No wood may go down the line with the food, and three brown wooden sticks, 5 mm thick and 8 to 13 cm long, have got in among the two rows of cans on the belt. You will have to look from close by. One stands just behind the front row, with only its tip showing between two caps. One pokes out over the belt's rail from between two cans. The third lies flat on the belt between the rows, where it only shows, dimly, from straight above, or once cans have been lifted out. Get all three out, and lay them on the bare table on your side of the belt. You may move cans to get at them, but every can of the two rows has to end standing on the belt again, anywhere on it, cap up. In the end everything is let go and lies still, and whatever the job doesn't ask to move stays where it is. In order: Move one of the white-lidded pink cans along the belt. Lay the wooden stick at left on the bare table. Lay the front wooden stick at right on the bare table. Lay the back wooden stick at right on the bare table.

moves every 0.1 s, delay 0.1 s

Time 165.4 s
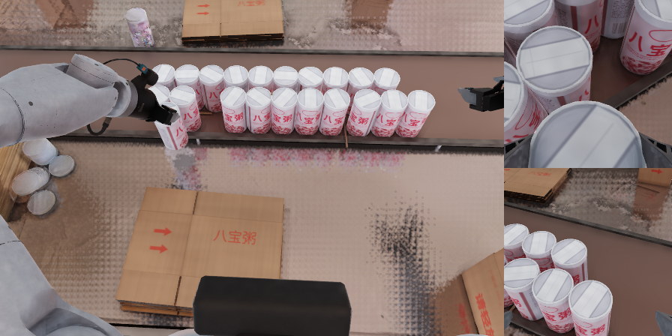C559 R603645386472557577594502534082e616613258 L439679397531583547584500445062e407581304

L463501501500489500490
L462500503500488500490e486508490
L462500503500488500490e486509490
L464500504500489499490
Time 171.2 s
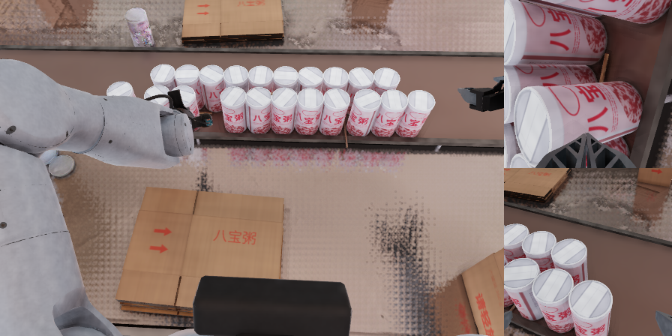C559 R603645386472557577594502534082e616613258 L451687402497565576511576436000e428580315

L521521506503512513500
L521525510502511512500
L513516507502507507500
L505514509501503502500
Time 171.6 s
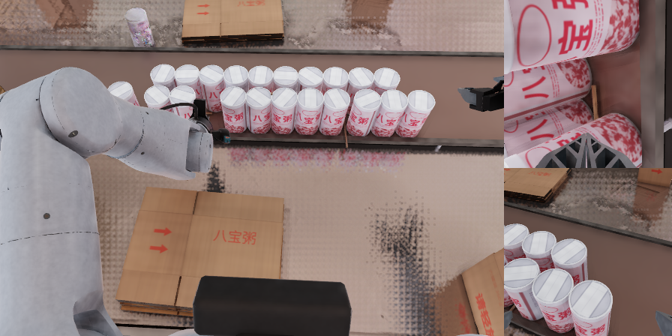C559 R603645386472557577594502534082e616613258 L459694404499561579488579439000e438587320

L500515515
L501516514
L501510509
L501508508
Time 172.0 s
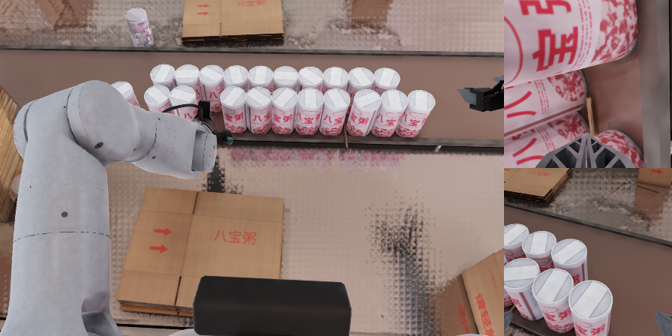C559 R603645386472557577594502534082e616613258 L460700409500561580486579440000e441594321

L501507508
L501507507
L501506506
L500505505
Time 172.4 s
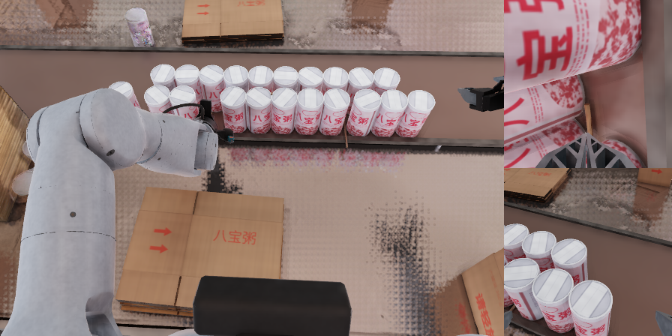C559 R603645386472557577594502534082e616613258 L460703412500560580486579440000e442597322

L500505505
L500505505
L501504504
L501502502
